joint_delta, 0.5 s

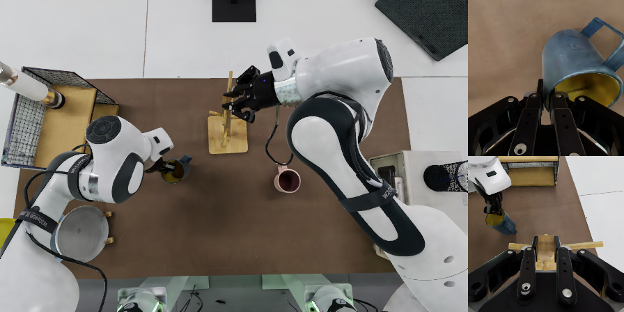R joints 0 35 32 -62 23 118 -64, 707 17 338, 10 70 -70, 99 -14 0, 26. L joints -25 11 10 -109 -8 112 3, 547 246 122, -15 -4 -99, -20 -98 7, 8. Camera 479 12 882, 15 -1 -99, -2 -100 1

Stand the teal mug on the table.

R502502498503495499500474 L487544495528517427460492
